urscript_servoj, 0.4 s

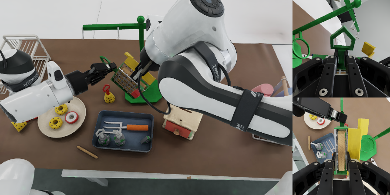R joints 56 -15 -8 -117 5 130 -12, 381 45 355, 22 42 -88, 86 -51 -3, 23. L joints -96 -73 70 -150 137 166 -142, 437 138 323, 64 -75 -16, -19 -36 91, 13. Camera -14 -2 856, 52 2 -85, 3 -100 0
servoj([0.9827, -0.2559, -0.1436, -2.0374, 0.0945, 2.2629, -0.2147]) # right
rq_move(188) # right
servoj([-1.6718, -1.2810, 1.2132, -2.6177, 2.3875, 2.8906, -2.4723]) # left
rq_move(216) # left

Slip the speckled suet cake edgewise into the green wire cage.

servoj([0.9679, -0.3076, -0.1342, -2.0065, 0.0798, 2.1799, -0.2067]) # right
rq_move(254) # left
